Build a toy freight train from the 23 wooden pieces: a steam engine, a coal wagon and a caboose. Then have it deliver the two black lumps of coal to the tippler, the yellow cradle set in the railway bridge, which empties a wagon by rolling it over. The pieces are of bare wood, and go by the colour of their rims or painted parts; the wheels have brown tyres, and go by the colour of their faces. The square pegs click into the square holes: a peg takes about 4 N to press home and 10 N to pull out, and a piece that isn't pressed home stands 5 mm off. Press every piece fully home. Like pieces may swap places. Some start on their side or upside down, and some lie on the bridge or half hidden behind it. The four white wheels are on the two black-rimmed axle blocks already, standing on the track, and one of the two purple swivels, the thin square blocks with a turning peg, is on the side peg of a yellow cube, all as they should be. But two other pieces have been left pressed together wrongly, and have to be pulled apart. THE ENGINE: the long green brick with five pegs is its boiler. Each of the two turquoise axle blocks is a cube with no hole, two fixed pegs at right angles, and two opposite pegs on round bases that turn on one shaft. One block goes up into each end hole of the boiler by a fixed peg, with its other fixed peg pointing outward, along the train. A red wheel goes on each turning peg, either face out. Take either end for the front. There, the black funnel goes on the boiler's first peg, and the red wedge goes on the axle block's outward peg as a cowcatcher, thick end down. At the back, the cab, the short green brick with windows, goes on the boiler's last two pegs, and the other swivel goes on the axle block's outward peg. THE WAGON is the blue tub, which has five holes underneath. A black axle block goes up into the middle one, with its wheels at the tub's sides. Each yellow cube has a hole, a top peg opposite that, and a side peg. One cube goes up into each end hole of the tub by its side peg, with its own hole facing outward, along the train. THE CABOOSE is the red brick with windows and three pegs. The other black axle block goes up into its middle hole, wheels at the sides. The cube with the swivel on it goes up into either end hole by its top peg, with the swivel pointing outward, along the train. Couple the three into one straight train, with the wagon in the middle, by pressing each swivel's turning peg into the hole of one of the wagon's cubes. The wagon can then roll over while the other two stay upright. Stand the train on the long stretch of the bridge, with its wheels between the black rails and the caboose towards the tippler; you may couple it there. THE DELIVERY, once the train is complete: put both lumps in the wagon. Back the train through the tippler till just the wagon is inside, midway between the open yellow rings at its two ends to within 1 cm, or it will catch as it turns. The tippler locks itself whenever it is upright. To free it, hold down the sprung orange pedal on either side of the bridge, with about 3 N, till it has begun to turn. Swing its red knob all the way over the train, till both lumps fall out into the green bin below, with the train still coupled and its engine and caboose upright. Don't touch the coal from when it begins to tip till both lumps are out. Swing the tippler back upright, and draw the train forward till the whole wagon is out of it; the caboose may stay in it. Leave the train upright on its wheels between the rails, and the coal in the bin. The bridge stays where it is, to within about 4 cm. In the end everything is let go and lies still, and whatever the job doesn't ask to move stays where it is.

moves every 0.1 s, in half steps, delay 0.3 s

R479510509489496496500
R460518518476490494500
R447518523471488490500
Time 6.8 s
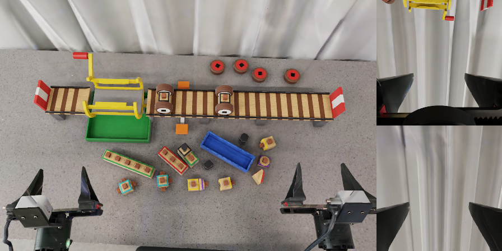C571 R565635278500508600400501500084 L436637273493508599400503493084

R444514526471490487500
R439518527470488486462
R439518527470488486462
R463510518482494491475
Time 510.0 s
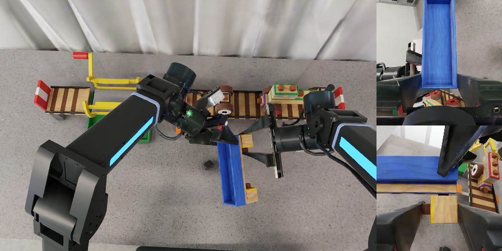C571 R530665295418557505489476596043 L523658293580552470450585517052

R457450489505492535490 L520502502509504495490
R457450489505492535490 L520502502509504495490
R459448488503492534490 L520500502509504495490
R459448488503492534490 L520500502506504495490
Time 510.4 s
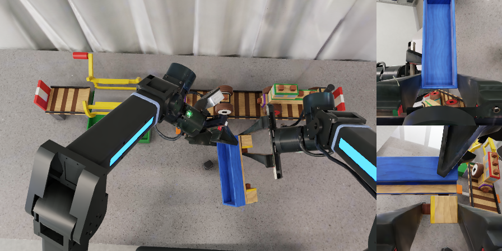C571 R530666295417556505490476597043 L523659293579553470450585517052

R459446488503492534490 L520498502506504495490
R459446488503492534490 L520498502506504495490
R459446488503492534490 L520498502506504495490
R459446488503492534490 L520498502506504495490
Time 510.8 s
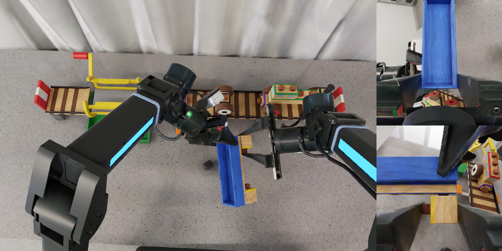C571 R530666295417556506490476596043 L523659293579553470450585517052

R458446490503492534490 L521498503508504494490
R458446490503492534490 L521498503508504494490
R471460493506494526490 L515498503506502495490
R479472497508494522490 L510498502505502496490
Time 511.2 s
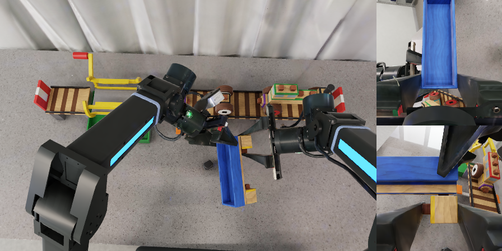C571 R530666294417556506490476597043 L523659293579553469449585517052

R486480499510496518490 L506498501503502497490
R489486499509496514490 L503496500
R493492501508498509490 L500496500499500498490
R497496503508498506490 L498496501
R503500503508500504490 L498496501
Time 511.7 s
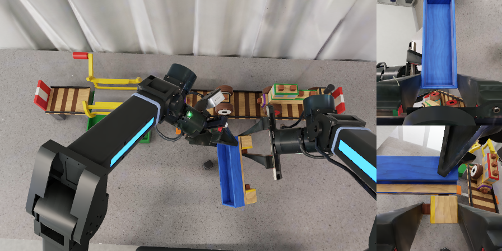C571 R530667294417555507490474596043 L523659293579553469450584518052

R503500503507500502490 L498496501
R505502503499500496490 L497494503
R508502504491500489490 L497492503
R510504500484502484490 L497492503496498498490
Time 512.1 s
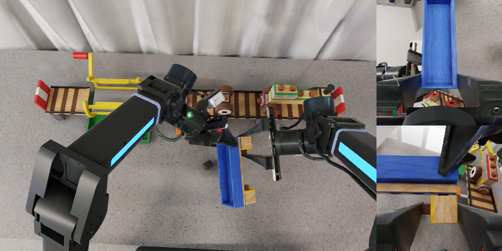C571 R530667294416553508491472596043 L523660292578554469449584519052

R510506497480502485490 L497494503
R507508499492502494490 L497494503
R508512501504502499490
R508512501
